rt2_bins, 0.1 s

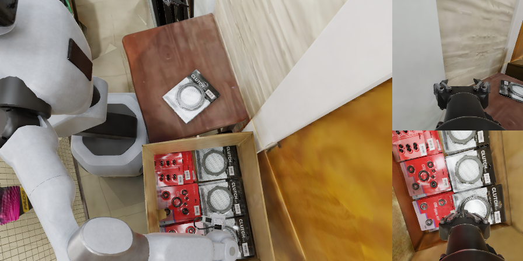R 476 -544 -84, 0 -9 -100, 100 -8 0, 11. L 418 331 154, 92 -26 -30, -27 -96 1, 90. Camera 422 -354 976, 0 22 -98, 100 -2 0

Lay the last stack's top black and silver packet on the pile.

0 128 127 127 128 128 128 255 128 128 128 128 128 128 0
